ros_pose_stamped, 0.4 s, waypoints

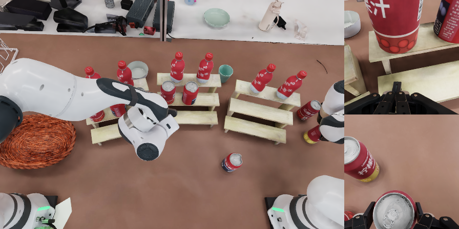R 340 -738 89, -12 -43 -90, -96 27 0, 66. L 409 6 75, 70 -14 -70, -20 -98 0, 0. Camera -4 12 938, 44 -5 -90, 0 -100 5
right_pose: {position: {x: 0.3398, y: -0.7377, z: 0.0889}, orientation: {x: 0.589, y: -0.776, z: 0.137, w: 0.180}}
right_gripper: {position: 0.0663}
left_pose: {position: {x: 0.4088, y: 0.0057, z: 0.0752}, orientation: {x: 0.918, y: -0.094, z: 0.384, w: 0.038}}
left_gripper: {position: 0.0000}

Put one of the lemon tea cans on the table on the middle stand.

right_pose: {position: {x: 0.3421, y: -0.7257, z: 0.1474}, orientation: {x: 0.605, y: -0.763, z: 0.139, w: 0.178}}
right_gripper: {position: 0.0268}
left_pose: {position: {x: 0.4088, y: 0.0059, z: 0.0752}, orientation: {x: 0.918, y: -0.094, z: 0.384, w: 0.038}}
